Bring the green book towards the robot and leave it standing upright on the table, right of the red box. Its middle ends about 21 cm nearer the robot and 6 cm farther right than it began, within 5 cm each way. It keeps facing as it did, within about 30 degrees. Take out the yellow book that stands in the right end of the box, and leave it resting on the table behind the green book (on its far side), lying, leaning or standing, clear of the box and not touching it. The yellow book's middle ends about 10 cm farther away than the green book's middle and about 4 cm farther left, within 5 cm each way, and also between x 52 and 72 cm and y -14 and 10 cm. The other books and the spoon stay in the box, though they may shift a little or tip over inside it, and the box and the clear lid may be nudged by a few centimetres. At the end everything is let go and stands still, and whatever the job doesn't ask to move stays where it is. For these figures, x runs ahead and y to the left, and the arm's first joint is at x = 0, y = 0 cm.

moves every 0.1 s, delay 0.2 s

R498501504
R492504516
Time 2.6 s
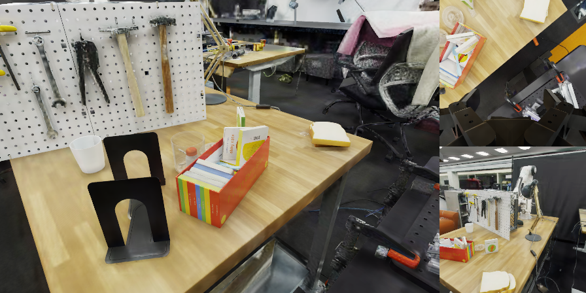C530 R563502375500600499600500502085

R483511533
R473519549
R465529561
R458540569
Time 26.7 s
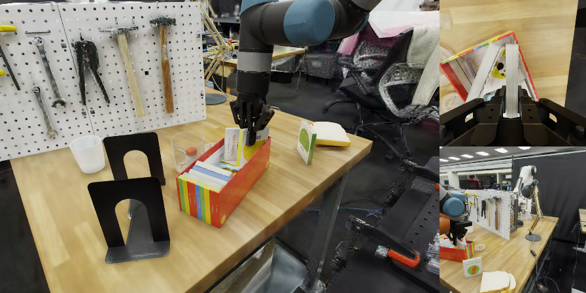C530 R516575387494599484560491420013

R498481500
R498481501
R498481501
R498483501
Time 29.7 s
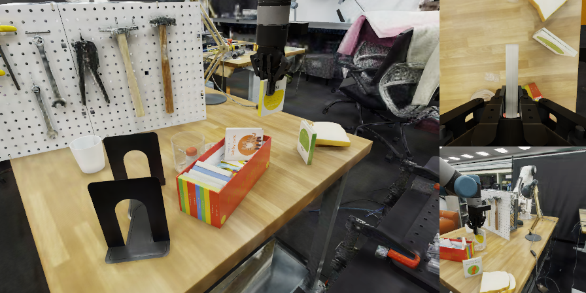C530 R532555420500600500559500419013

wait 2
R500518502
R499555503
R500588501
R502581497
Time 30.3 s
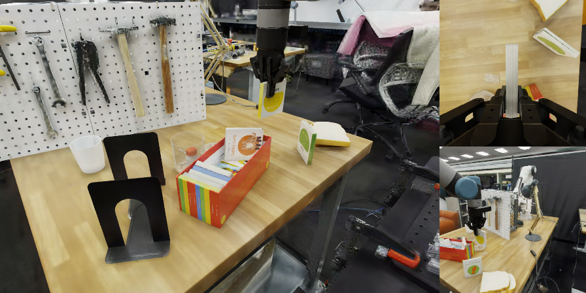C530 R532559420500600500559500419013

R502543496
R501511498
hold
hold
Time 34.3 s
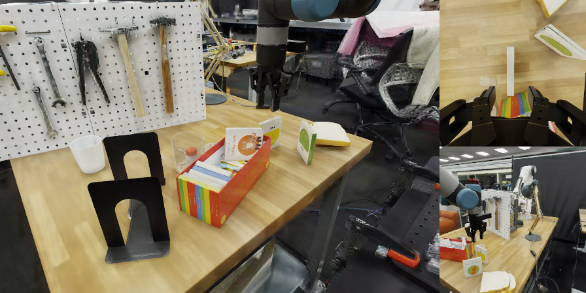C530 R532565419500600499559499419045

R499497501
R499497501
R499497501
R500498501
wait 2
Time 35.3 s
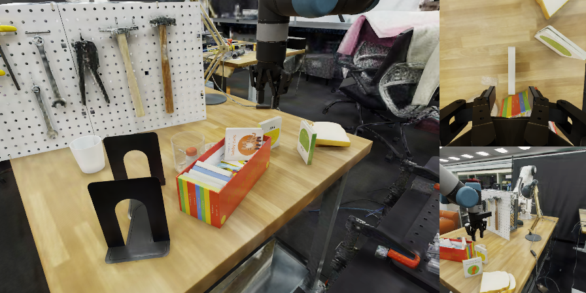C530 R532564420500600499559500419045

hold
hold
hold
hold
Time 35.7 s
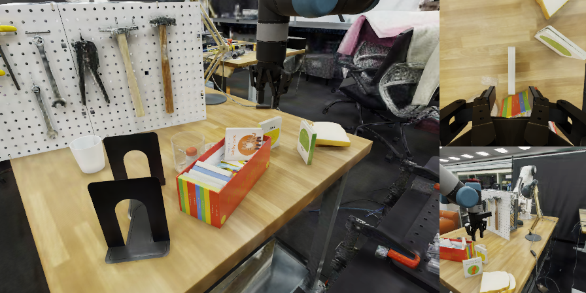C530 R532564420500600499559500419045

hold
hold
hold
hold
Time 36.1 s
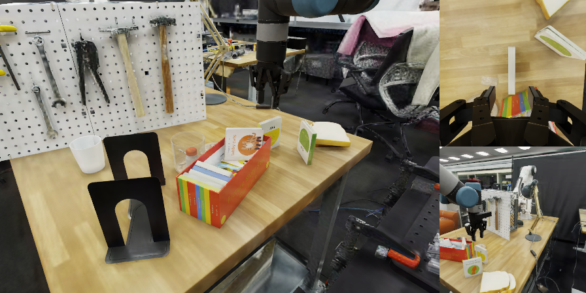C530 R532564420500600500559500419045

done
